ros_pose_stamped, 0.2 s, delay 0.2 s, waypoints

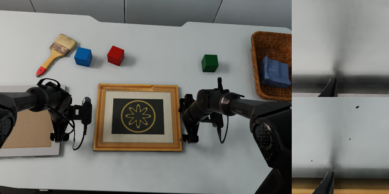R 282 -179 19, 0 16 -99, -100 -1 0, 99. L 278 233 20, 0 15 -99, -100 -5 -1, 99. Camera 3 1 852, 42 -5 -91, 0 -100 6
right_pose: {position: {x: 0.2818, y: -0.1789, z: 0.0190}, orientation: {x: -0.709, y: 0.701, z: 0.056, w: 0.058}}
right_gripper: {position: 0.0994}
left_pose: {position: {x: 0.2781, y: 0.2329, z: 0.0203}, orientation: {x: -0.722, y: 0.688, z: 0.052, w: 0.056}}
left_gripper: {position: 0.0987}

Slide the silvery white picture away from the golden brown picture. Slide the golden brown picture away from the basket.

right_pose: {position: {x: 0.2822, y: -0.1350, z: 0.0181}, orientation: {x: -0.711, y: 0.699, z: 0.059, w: 0.055}}
right_gripper: {position: 0.0995}
left_pose: {position: {x: 0.2727, y: 0.2893, z: 0.0174}, orientation: {x: -0.713, y: 0.697, z: 0.058, w: 0.056}}
left_gripper: {position: 0.0997}
